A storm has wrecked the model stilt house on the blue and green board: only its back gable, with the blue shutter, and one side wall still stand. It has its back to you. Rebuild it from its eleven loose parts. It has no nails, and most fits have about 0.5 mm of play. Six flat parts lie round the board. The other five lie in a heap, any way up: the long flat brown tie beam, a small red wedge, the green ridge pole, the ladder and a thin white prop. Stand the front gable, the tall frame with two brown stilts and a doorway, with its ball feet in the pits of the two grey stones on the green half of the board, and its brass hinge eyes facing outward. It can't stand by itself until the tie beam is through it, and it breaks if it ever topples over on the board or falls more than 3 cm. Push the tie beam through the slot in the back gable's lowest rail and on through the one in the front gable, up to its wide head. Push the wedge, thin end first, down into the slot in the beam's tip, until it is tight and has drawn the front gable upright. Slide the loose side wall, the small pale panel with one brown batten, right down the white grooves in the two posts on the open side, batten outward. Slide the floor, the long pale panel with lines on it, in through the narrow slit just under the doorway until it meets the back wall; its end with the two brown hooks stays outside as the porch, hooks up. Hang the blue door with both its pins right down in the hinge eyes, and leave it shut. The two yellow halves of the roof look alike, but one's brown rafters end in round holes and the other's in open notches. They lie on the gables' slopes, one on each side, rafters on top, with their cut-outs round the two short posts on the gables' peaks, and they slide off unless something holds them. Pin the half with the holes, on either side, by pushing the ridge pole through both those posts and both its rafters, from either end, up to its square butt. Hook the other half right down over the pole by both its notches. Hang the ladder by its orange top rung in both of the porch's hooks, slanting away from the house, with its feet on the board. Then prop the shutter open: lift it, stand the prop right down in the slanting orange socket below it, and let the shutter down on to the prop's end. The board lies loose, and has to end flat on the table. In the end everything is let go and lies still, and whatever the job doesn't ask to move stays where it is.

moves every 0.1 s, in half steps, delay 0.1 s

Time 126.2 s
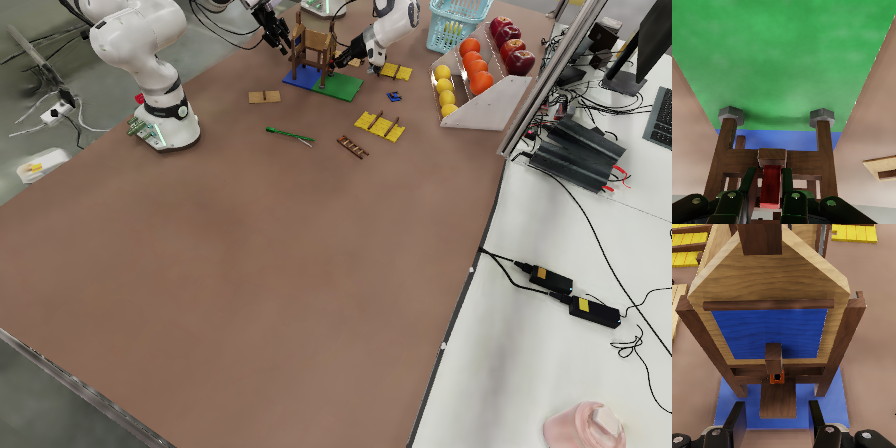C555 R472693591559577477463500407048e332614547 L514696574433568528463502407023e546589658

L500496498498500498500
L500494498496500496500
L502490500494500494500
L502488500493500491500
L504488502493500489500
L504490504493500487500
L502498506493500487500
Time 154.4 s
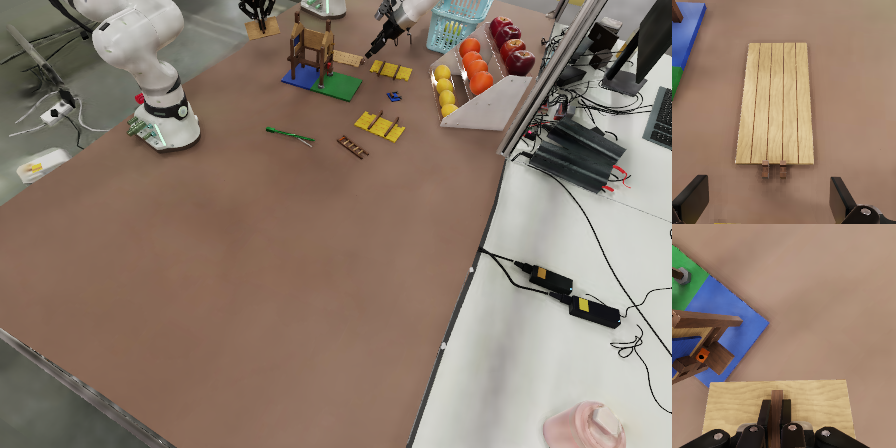C555 R449669589513599502406513469009e332592536 L551704615444580518532500595089e571575696

R515374535560494498491e502420424
R518374527560498500491
R525380514560500500491
R532384504558504502491
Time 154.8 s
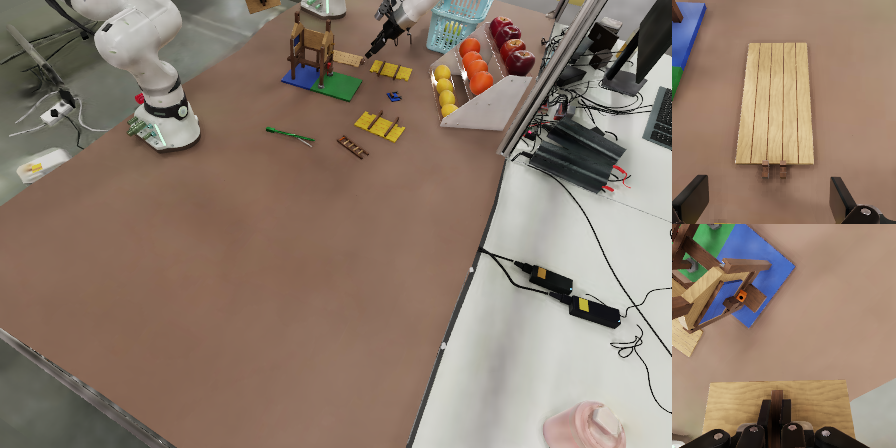C555 R451647598512594533407522472009e332583528 L551704615444580518532500595089e571575696

R541394489558508502491
R548402477558510504491
R559418462556514504491
R566430449554518506491
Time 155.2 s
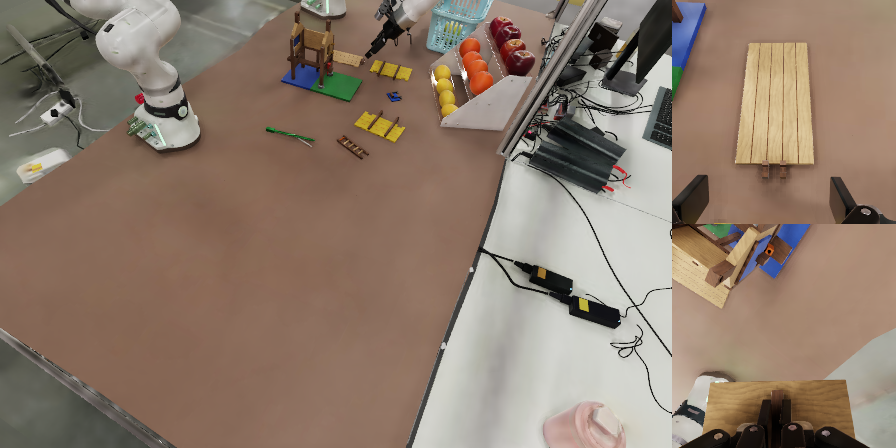C555 R456631599511583555405526480009e334577524 L551704615444580518532500595089e571575696

R573456437549522510491
R576478427545526511491e537442455
R563496436535524511491e533452460
R561518432529524510491
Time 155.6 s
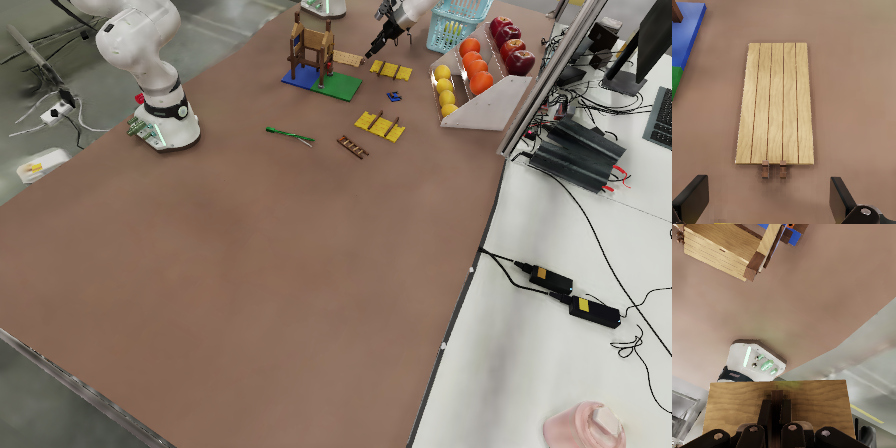C555 R465622592512568572403524494009e339571520 L551704615444580518532500595089e571575696

R561532428525526512491
R564542423523528512491
R564556419519530511491
R560568416515530513491
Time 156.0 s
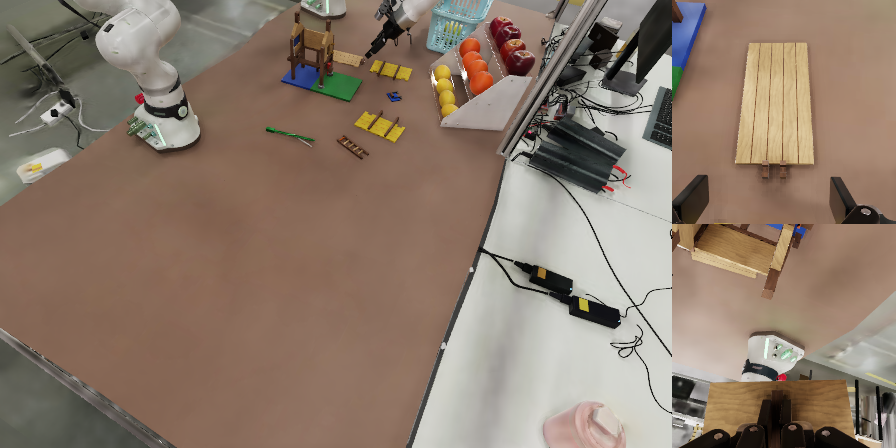C555 R473625585516560579402517506009e344565518 L551704615444580518532500595089e571575696

R556576416511530513491
R541562433507524511491
R537568435505524508491
R533578434503524510491
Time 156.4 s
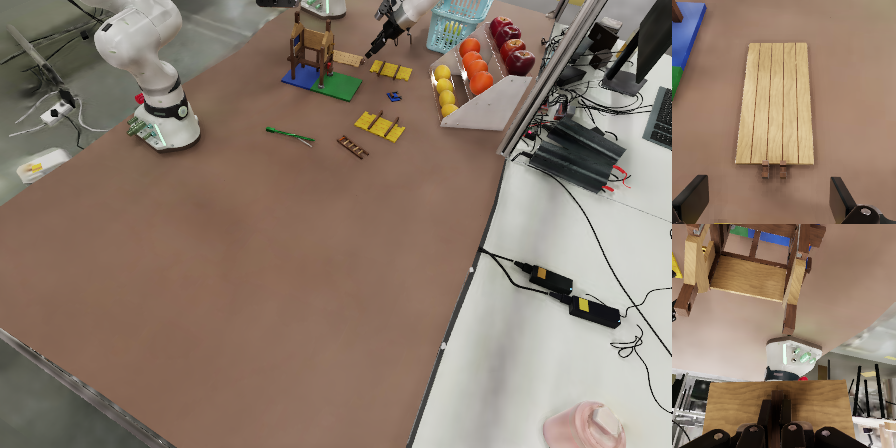C555 R479632576520556581402510517009e351561518 L551704615444580518532500595089e571575696

R533592428501526510491
R527580440499522508491
R524588444497522510491
R522596447495522510491
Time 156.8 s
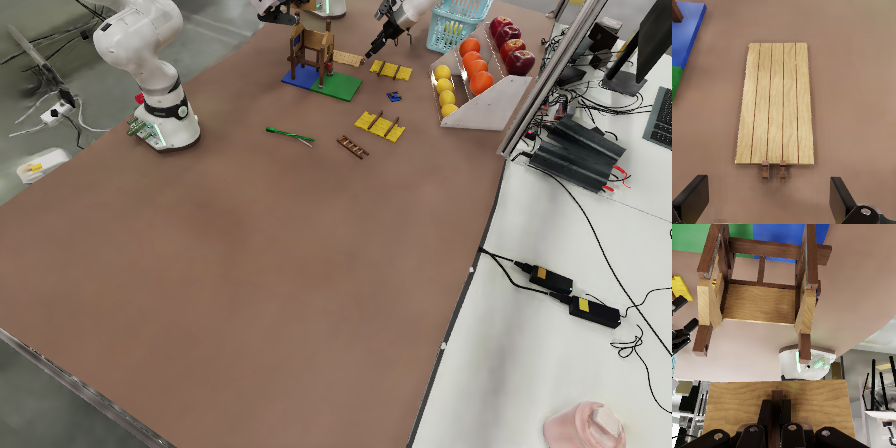C555 R483640570523555580403504525009e356558518 L551704615444580518532500595089e571575696

R522606447493522510491
R516588453493518508491e549476484
R513584465494514506491e554474480
R512578477496512504491
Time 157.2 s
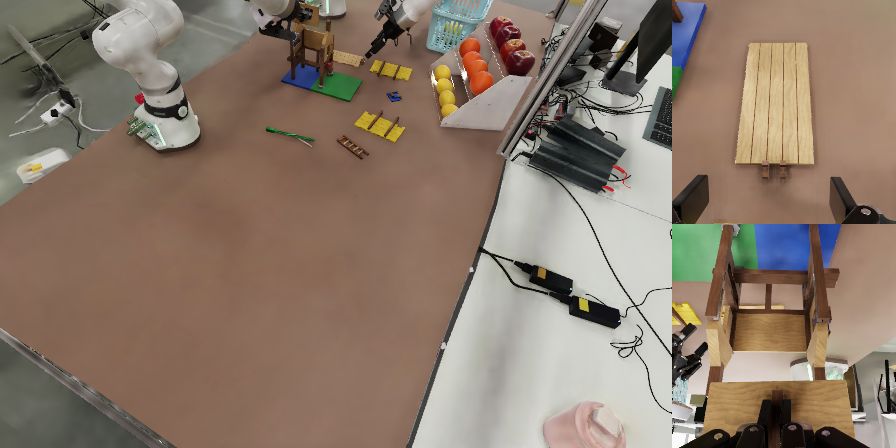C555 R486650567526556578405500531009e363556518 L551704615444580518532500595089e571575696

R511578483494512504491
R509566483494510504491
R511554487494510504491
R513544491494508502491
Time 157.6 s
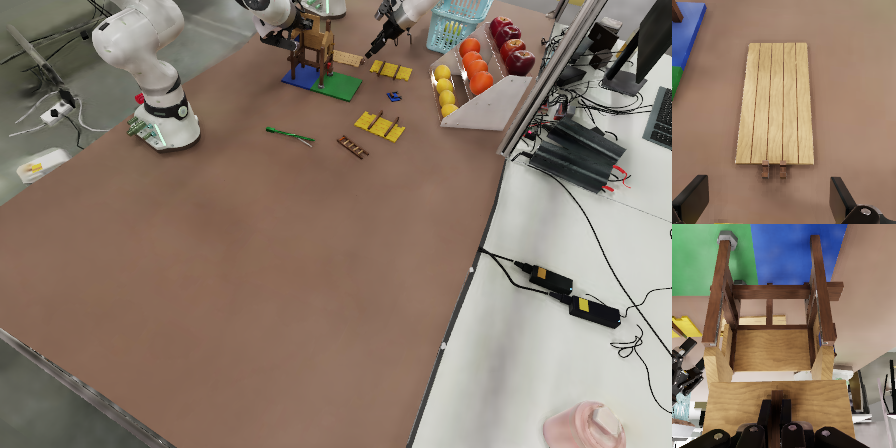C555 R487658568527556578406498533009e370553516 L551704615444580518532500595089e571575696

R513536489494508500491
R511536489494508500491
R511536487492508499491
R509536485492508501491
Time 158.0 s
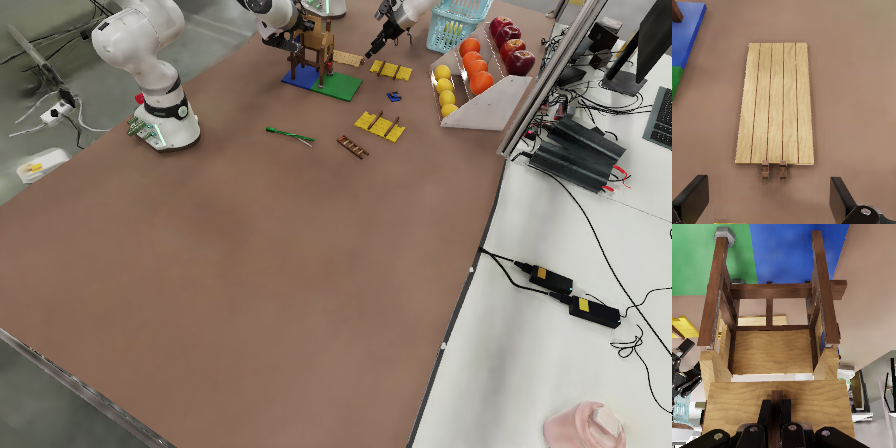C555 R488659570527556578406498534009e373552515 L551704615444580518532500595089e571575696

R509536485492508501491
R509538485492508501491
R509538485492508499491
R507536482492506499491
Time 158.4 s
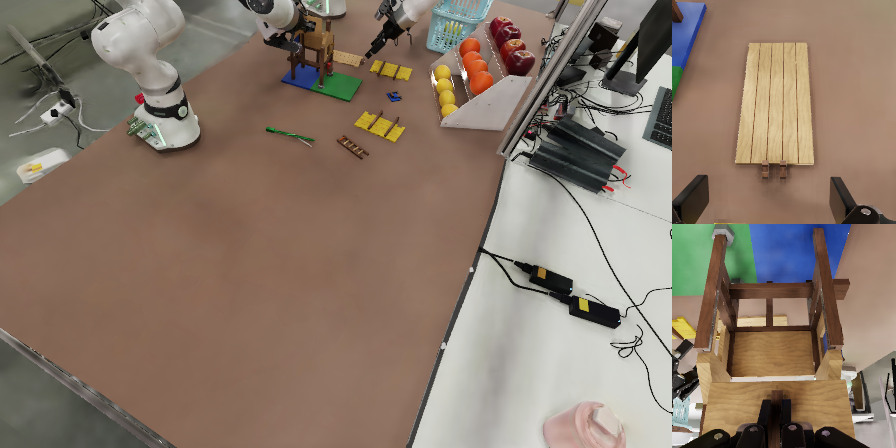C555 R489660572527556578406498534009e376551515 L551704615444580518532500595089e571575696

R506534478492506501491
R504530476492508501491
R504530474492508501491
R502530472492508499491
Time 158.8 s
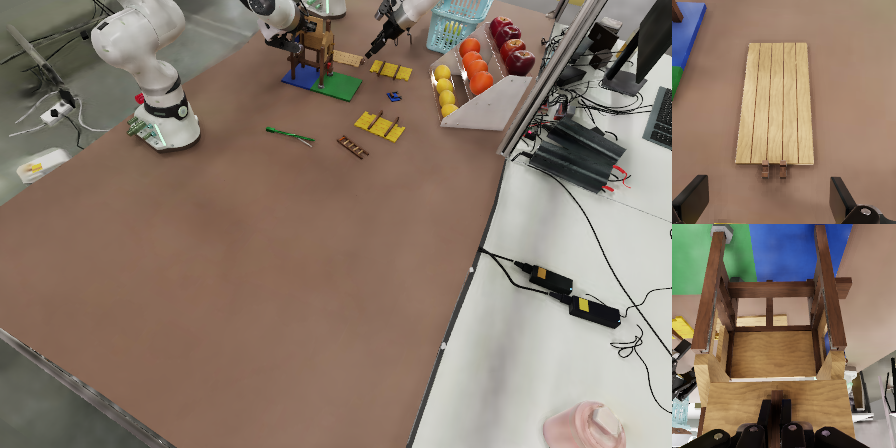C555 R489661573527556579406498534009e378551514 L551704615444580518532500595089e571575696

R502528472492508499491
R498526476494506502491
R495520482496504502491
R495514488
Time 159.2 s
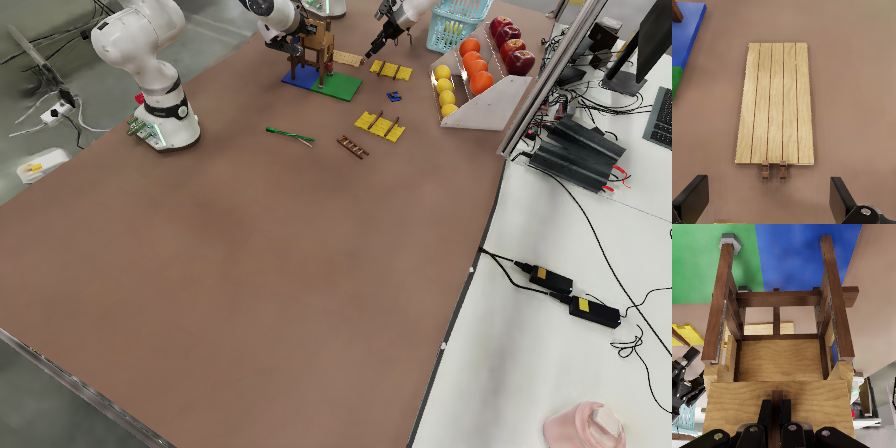C555 R490664570529558576407499536009e379551514 L551704615444580518532500595089e571575696

R494506494
R496502498
hold
hold
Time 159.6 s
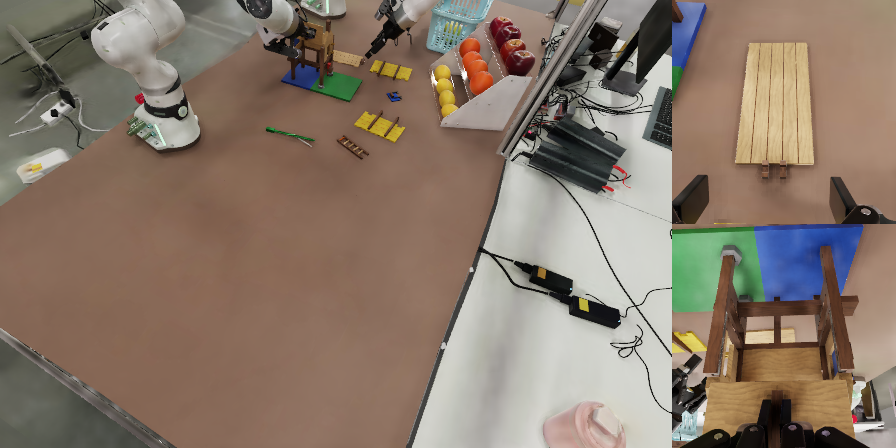C555 R490665569529558576407499537009e379551514 L551704615444580518532500595089e571575696

hold
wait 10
R498502504
R500506506504500498491
R500508504
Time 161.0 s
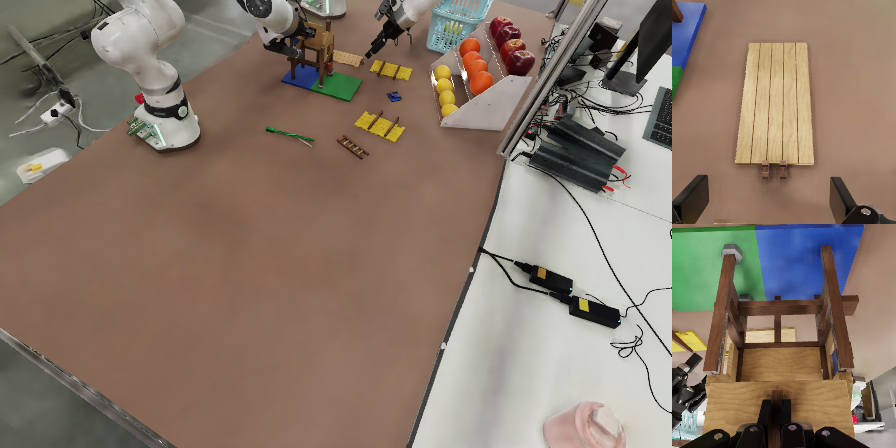C555 R489665569530558576407499537009e379551514 L551704615444580518532500595089e571575696

R500510502
R502510500
R504510502
R504510502
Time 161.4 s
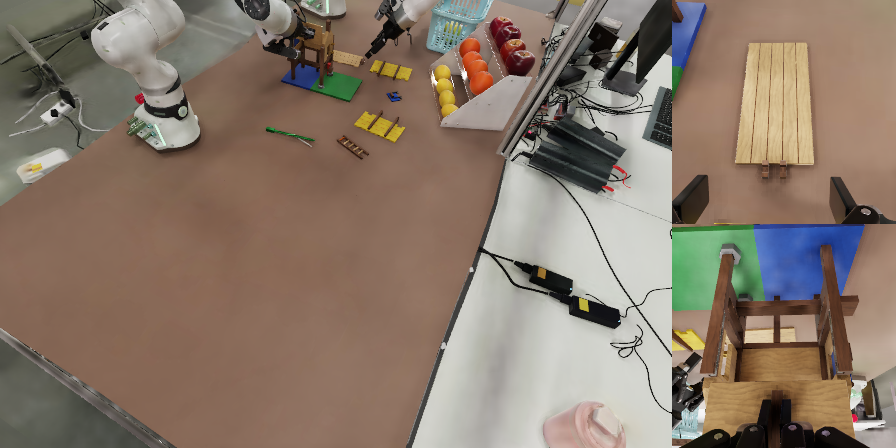C555 R489665570530557576407500537009e379551514 L551704615444580518532500595089e571575696

R506510500
R506510498
R506510498
R508510499
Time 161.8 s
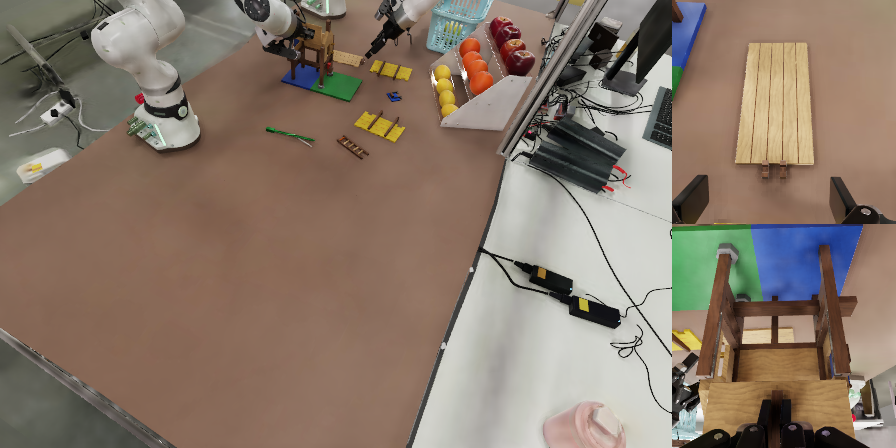C555 R489666570530557576407500537009e379551514 L551704615444580518532500595089e571575696

R508512499
R508510497
R510510497
R510508495
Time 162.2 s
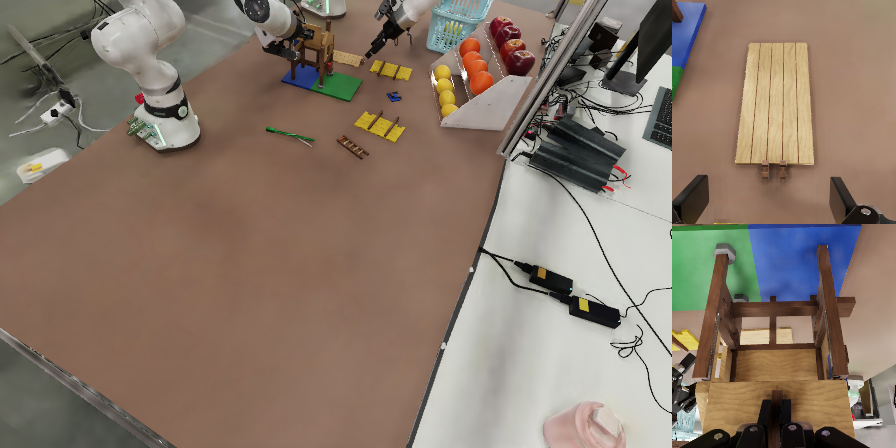C555 R488666570530557577407499537009e380550513 L551704615444580518532500595089e571575696

R510508495
R510506497
R510504497
R508502499
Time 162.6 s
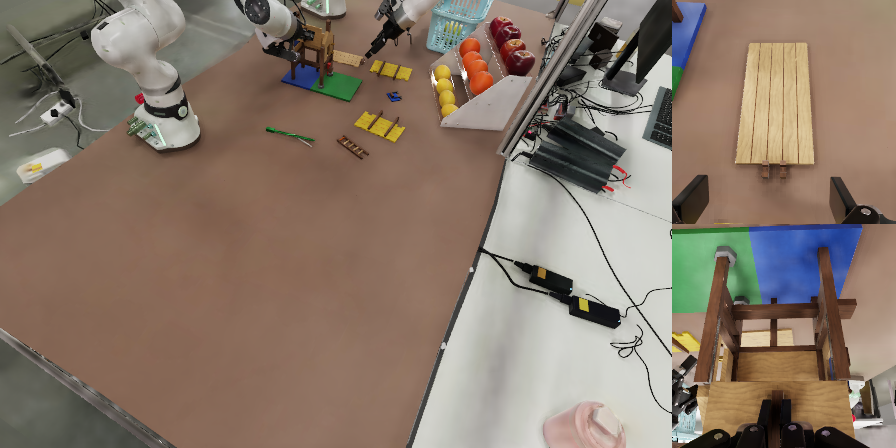C555 R489667570530557577407499537009e381550513 L551704615444580518532500595089e571575696

R506502498
R506502498
R504500498
R504500496
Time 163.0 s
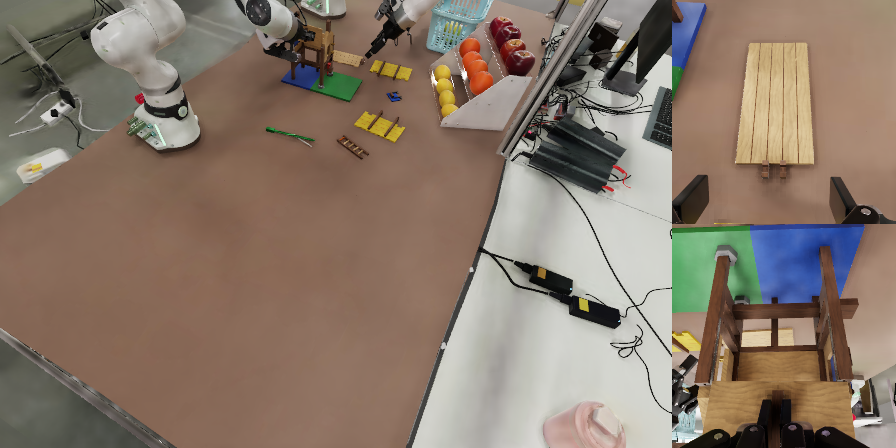C555 R489667570530556577407499537009e383550512 L551704615444580518532500595089e571575696

R504500496
R504500496
R504500496
R504500496
R504500496
R504500496
R504500496
R508500495
R511500491498502496491
R511500491
R511500491
R511502491
R511504491
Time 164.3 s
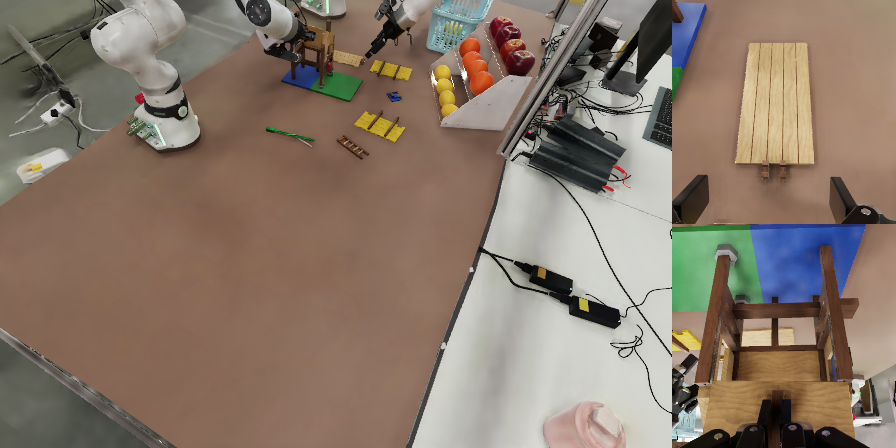C555 R489667570530556577407499537009e383550512 L551704615444580518532500595089e571575696

R509504491
R509504491
R507506492
R504506494
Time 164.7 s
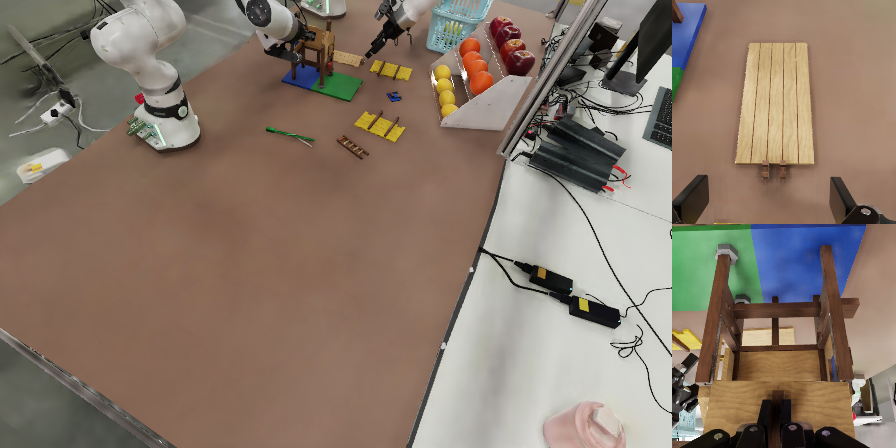C555 R489667570530556577407499537009e383550512 L551704615444580518532500595089e571575696

R504506494
R502506494
R502506494
R502506494
R502506494
R502506494
R502506494
R502506494
R502506494
R502506494
R502506494
R502506494
R502506494
R507504490
R513502487498504498491
R517500483496504496491
R517500483496504496491
R515500483
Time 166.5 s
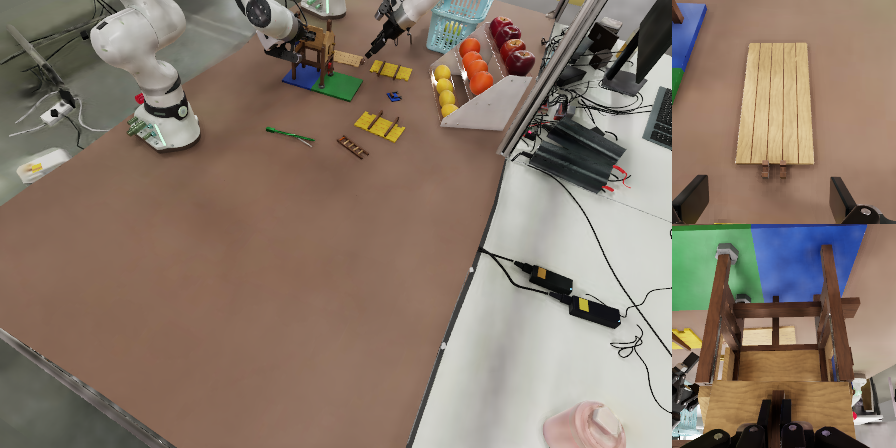C555 R490667570531555577407500537009e383550512 L551704615444580518532500595089e571575696

R515502483
R513504485
R513504485
R511504487
R509506491
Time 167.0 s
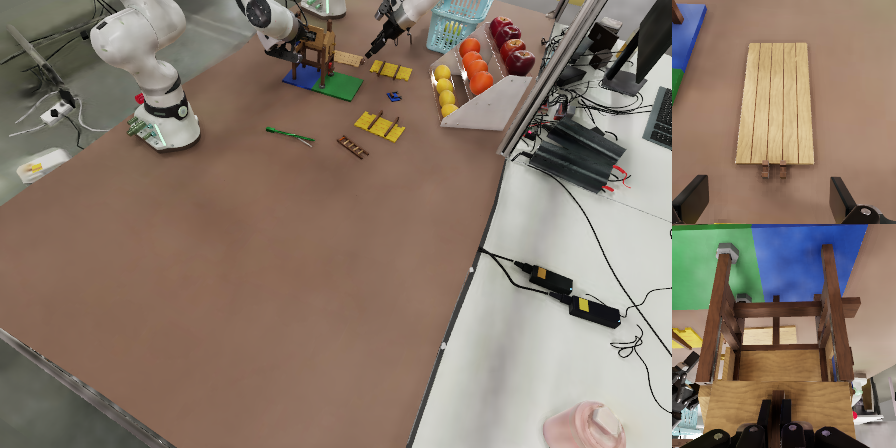C555 R490667570531555578407500537009e384550512 L551704615444580518532500595089e571575696

R505506492
R505506492
R505506492
R503506492
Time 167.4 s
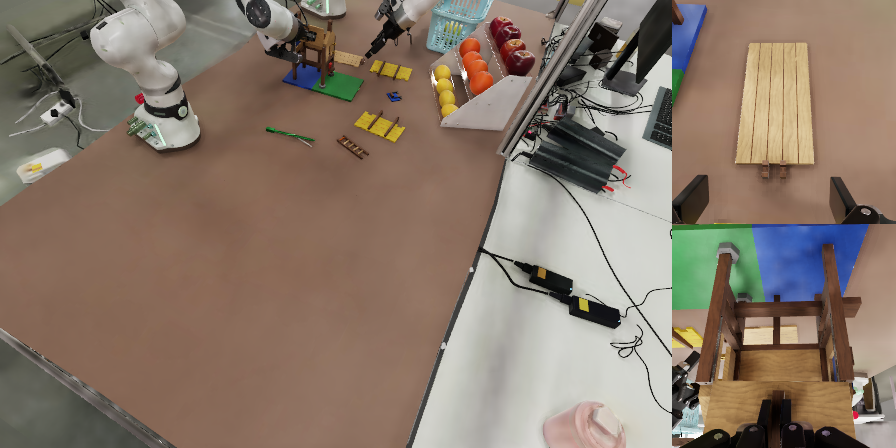C555 R490667570531555577407500537009e384550512 L551704615444580518532500595089e571575696

R503506492
R503506492
R503506492
R503506492
R503506492
R503506492
R503506492
R503506492
R503506492
R503506492
R503504486
R501504480496504498491
R497504484496504498491
R493504485496504498491
R491504491496504498491
R490504497494502498491
R492504501494502498491
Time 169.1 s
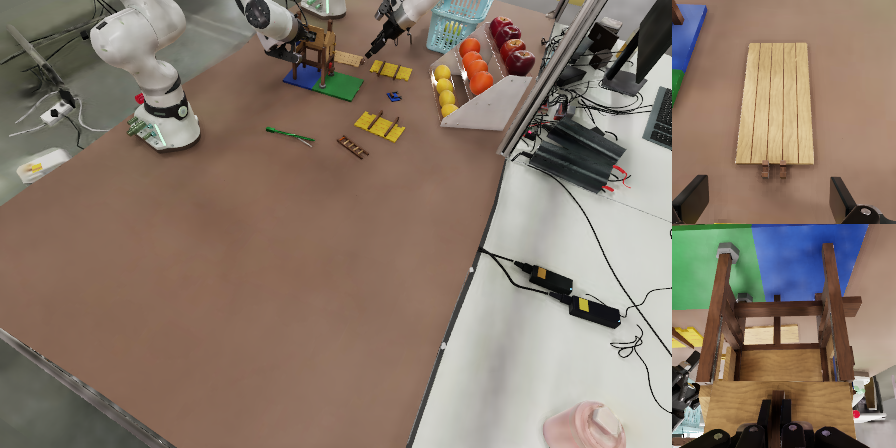C555 R490667570532554577408500538009e384550512 L551704615444580518532500595089e571575696

R493504508494502498491
R499504508494502498491
R503506510494500498491
R508506507
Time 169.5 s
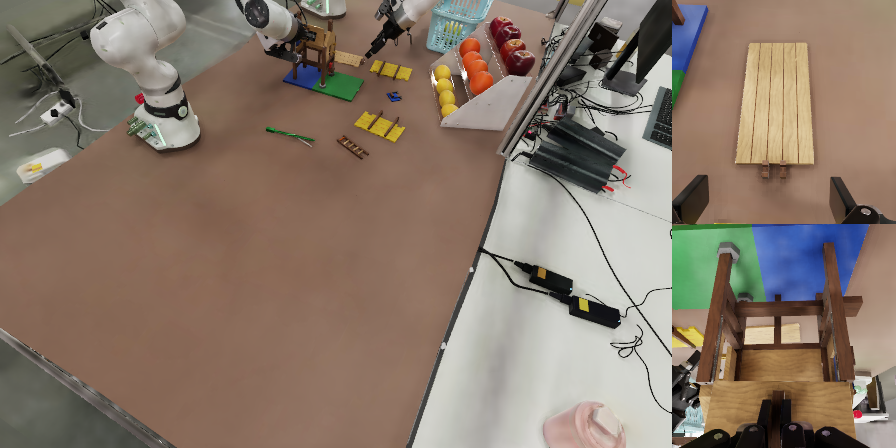C555 R491667571533555577408501539009e384550512 L551704615444580518532500595089e571575696

R512506503
R514506497
R515508491
R511508485
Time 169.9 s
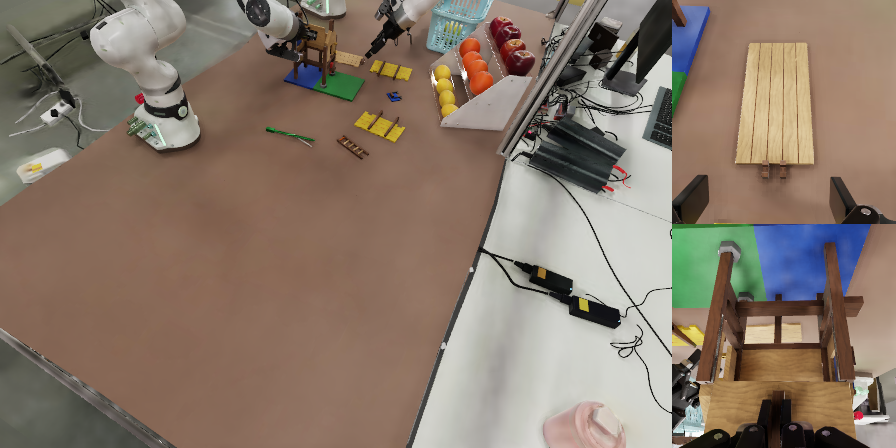C555 R492667572533555577408501539009e385550512 L551704615444580518532500595089e571575696

R510508479
R502508474
R498508472
R492508471
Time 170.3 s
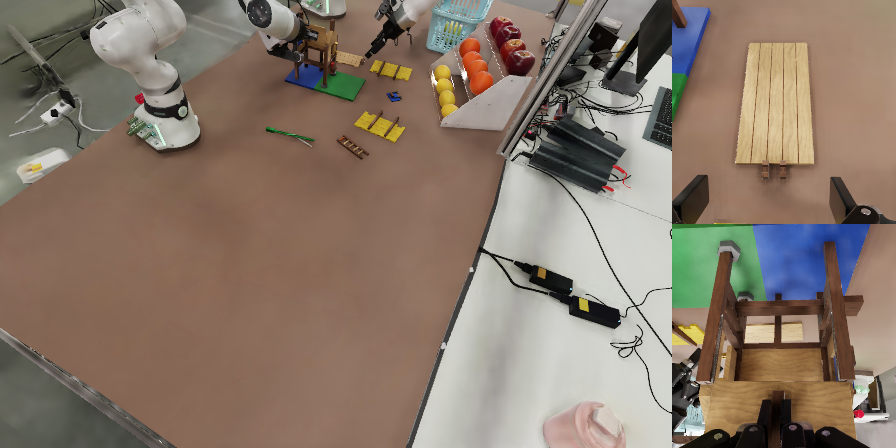C555 R492667572533554577408501539009e386550512 L551704615444580518532500595089e571575696

R486510471
R488510475
R489510481
R491510485
R491510485
R491510485
R491510485
R491510485
R491510485
R491510485
R491510485
R491510485
R491510485
R491510485
R491510485
R491510485
R491510485
R497492490494502500491
R504474494492504499491
R504476494492504499491
R504476494494504500491
R506482494
R506490494
R504492494
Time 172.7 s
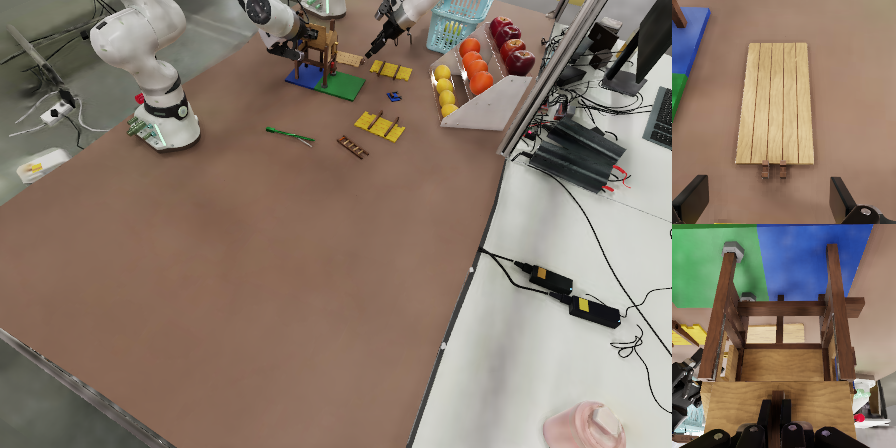C555 R492667571534556576408503539009e384550512 L551704615444580518532500595089e571575696

R504492496
R500490502
R500490502
R500490502
R500490502
R500490502
R500490502
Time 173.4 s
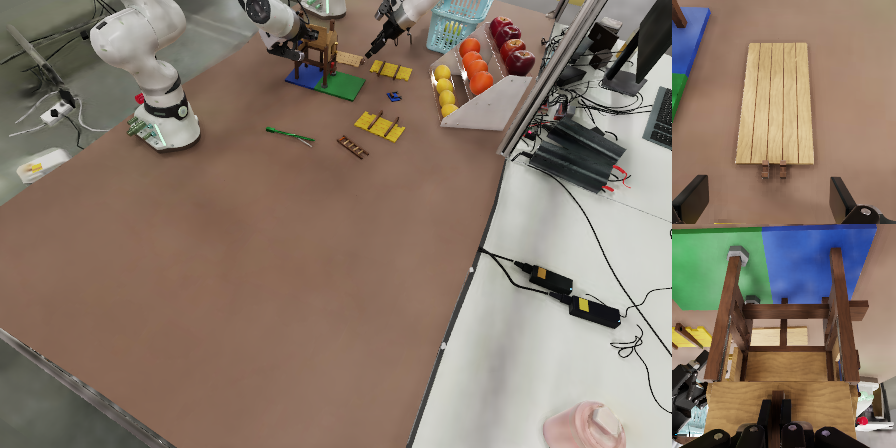C555 R493667570535556575408504540009e384550512 L551704615444580518532500595089e571575696

R500492504
R498492506
R495494508
R493496508
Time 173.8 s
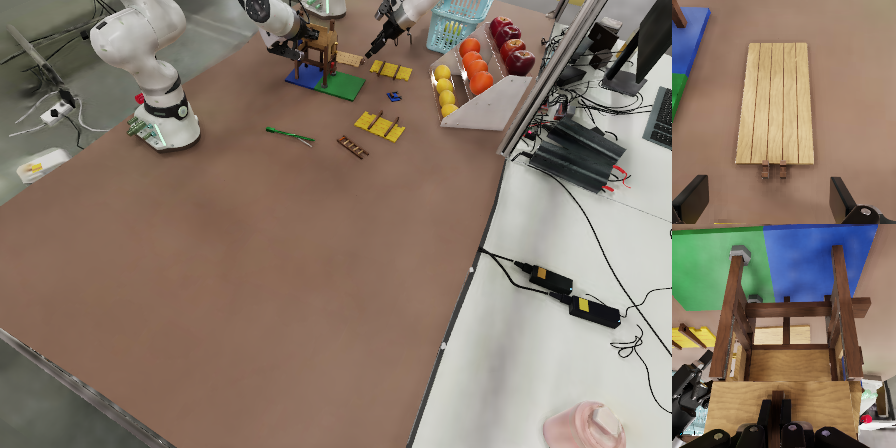C555 R494666570535556575409503541009e383550513 L551704615444580518532500595089e571575696

R494498506
R496500502
hold
hold
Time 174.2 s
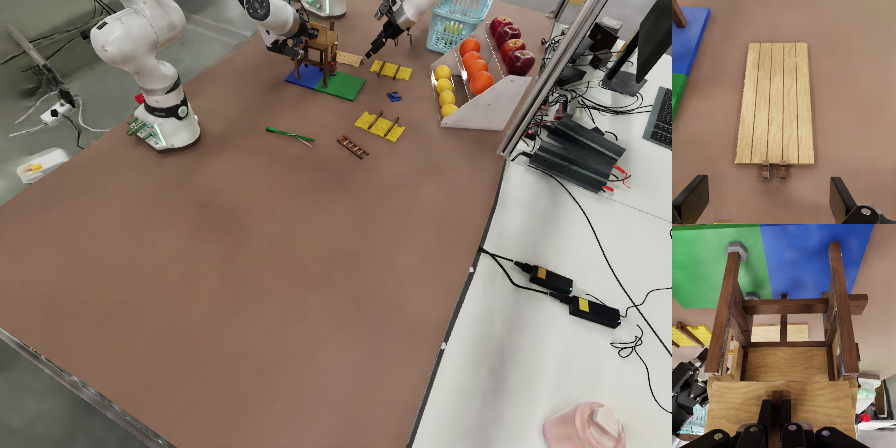C555 R493666571535557575409503541009e382550513 L551704615444580518532500595089e571575696

hold
hold
hold
hold
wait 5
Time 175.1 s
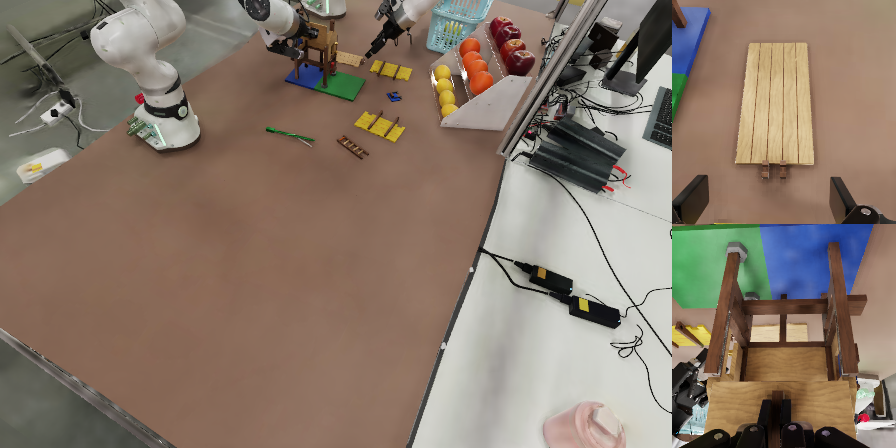C555 R493666571535556575409502540009e383550513 L551704615444580518532500595089e571575696

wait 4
R502502500
R502504500
R502504500
R502506500
R502506498
R502506498
R504506498
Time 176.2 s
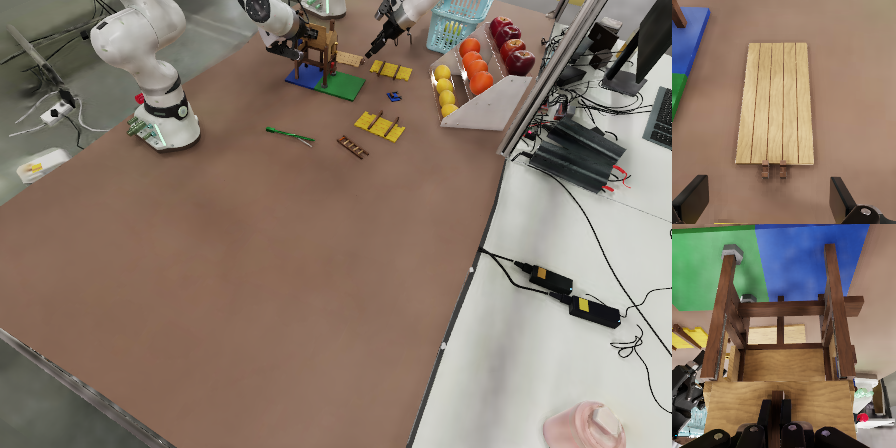C555 R492666571534556575409501540009e383550512 L551704615444580518532500595089e571575696

R504508498
R504506498
R506506498
R506504496
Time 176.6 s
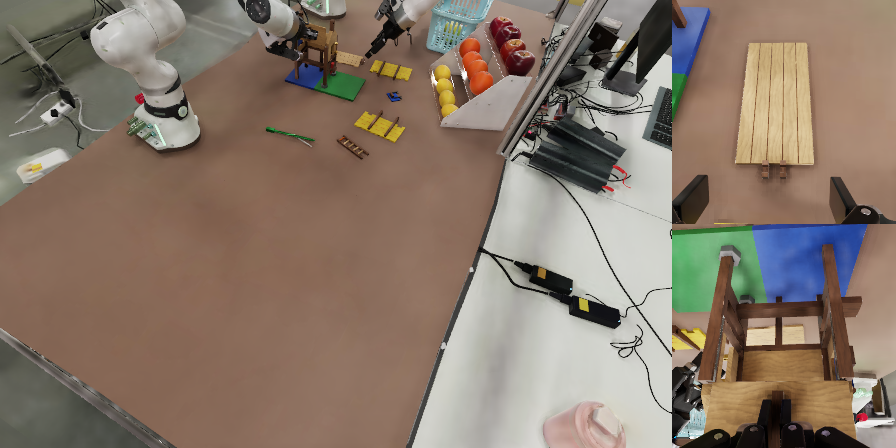C555 R492667571534556576409500540009e384550512 L551704615444580518532500595089e571575696

R506504496
R506504496
R506504498
R506504496
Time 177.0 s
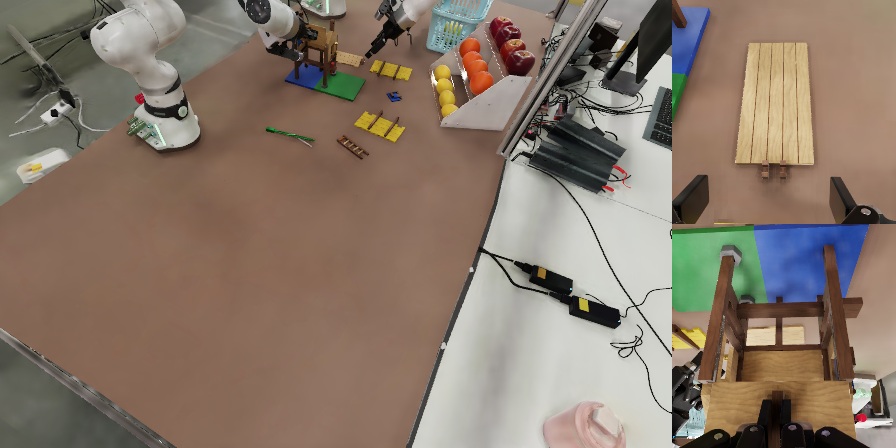C555 R492667571534556576408502540009e384550512 L551704615444580518532500595089e571575696

R506504496
R504504496
R504504496
R504504496
R504504496
R504504496
R509502493
R511500489498502500491
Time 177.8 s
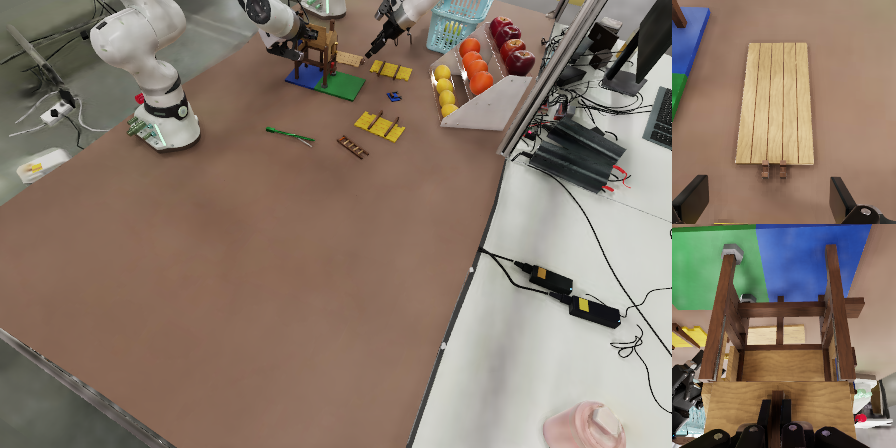C555 R492667571534556576408502540009e384550512 L551704615444580518532500595089e571575696

R509500491
R506500496
R502502500
hold
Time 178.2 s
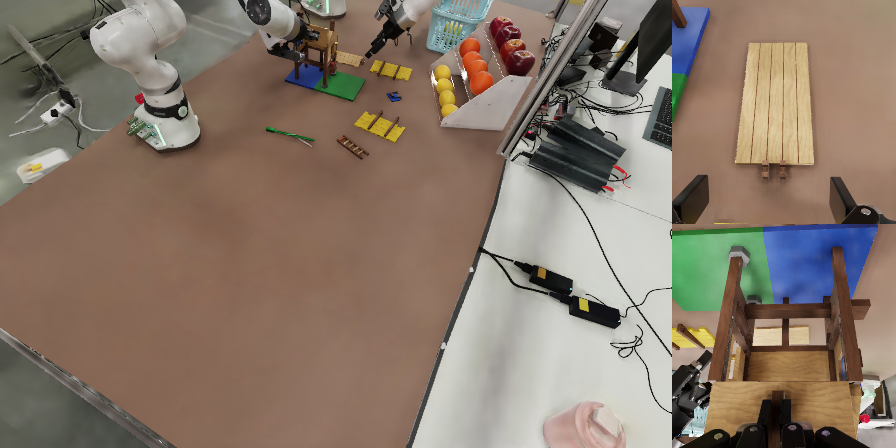C555 R494667570535556575408503540009e385550512 L551704615444580518532500595089e571575696

R500502502
R500504502
R498504504
R498504504
R498504504
R498504504
R498504504
R498504504
R498504504
R498502504
hold
